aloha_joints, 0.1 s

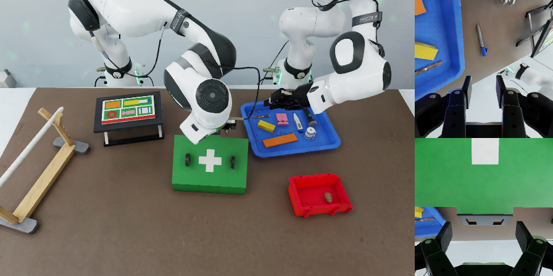R joints 17 37 24 -71 4 85 44, 469 5 148, -47 4 -88, -8 -100 -1, 81. L joints -11 -6 1 -133 -46 101 12, 389 201 169, -34 -68 -65, 18 -72 67, 34. Camera 1034 -25 847, -60 1 -80, 1 100 1
[-0.197, -0.112, 0.014, -2.330, -0.808, 1.757, 0.213, 0.38, 0.291, 0.640, 0.410, -1.241, 0.078, 1.487, 0.768, 0.93]

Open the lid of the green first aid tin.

[-0.197, -0.112, 0.014, -2.330, -0.808, 1.757, 0.213, 0.39, 0.293, 0.618, 0.411, -1.258, 0.076, 1.485, 0.778, 0.94]
